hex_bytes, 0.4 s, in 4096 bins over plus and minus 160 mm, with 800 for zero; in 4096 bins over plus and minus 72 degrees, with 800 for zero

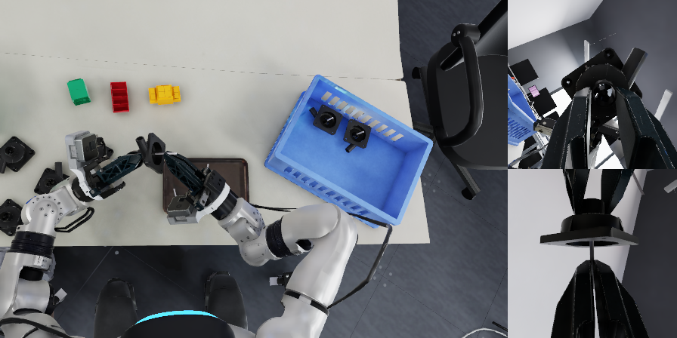R -11 659 155, -74 -34 58, -29 -62 -73, 2. L -61 674 160, 75 -55 36, -36 -81 -47, 17. Camera 860, 18 96 21, 98 -18 0

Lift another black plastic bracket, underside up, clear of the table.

7FF7FF8038007FD7FDD358067FE800803804800FFF
